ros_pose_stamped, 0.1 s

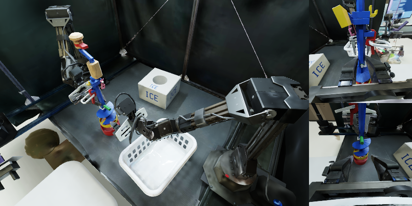R -142 5 153, 1 94 -35, 100 -1 1, 57. L -142 91 197, 4 -100 -7, -100 -4 0, 18. Camera -345 -354 654, 54 42 -73, 62 -79 0
right_pose: {position: {x: -0.1424, y: 0.0053, z: 0.1533}, orientation: {x: -0.582, y: -0.581, z: -0.407, w: 0.399}}
right_gripper: {position: 0.0567}
left_pose: {position: {x: -0.1417, y: 0.0910, z: 0.1966}, orientation: {x: 0.528, y: -0.509, z: 0.490, w: 0.471}}
left_gripper: {position: 0.0182}

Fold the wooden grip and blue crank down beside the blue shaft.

right_pose: {position: {x: -0.1422, y: 0.0053, z: 0.1533}, orientation: {x: -0.581, y: -0.581, z: -0.407, w: 0.398}}
right_gripper: {position: 0.0579}
left_pose: {position: {x: -0.1412, y: 0.0914, z: 0.1946}, orientation: {x: 0.526, y: -0.511, z: 0.491, w: 0.470}}
left_gripper: {position: 0.0000}
